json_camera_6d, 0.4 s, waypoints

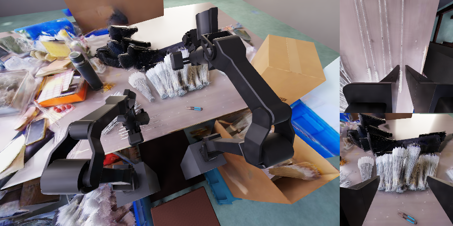R 79 -234 524, -23 -32 92, 95 -27 14, 86. L -177 96 628, 0 53 85, 38 78 -49, 10. Camera 621, -1 -52 -85
{"right": {"position": [0.079, -0.234, 0.524], "rotation": [-0.205, -0.907, -0.369, 0.952, -0.272, 0.138], "gripper": 0.086}, "left": {"position": [-0.177, 0.096, 0.628], "rotation": [0.926, -0.318, 0.201, 0.377, 0.783, -0.494], "gripper": 0.010}}

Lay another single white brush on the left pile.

{"right": {"position": [0.079, -0.234, 0.524], "rotation": [-0.206, -0.906, -0.369, 0.952, -0.272, 0.138], "gripper": 0.086}, "left": {"position": [-0.177, 0.108, 0.647], "rotation": [0.929, -0.315, 0.196, 0.371, 0.786, -0.494], "gripper": 0.010}}
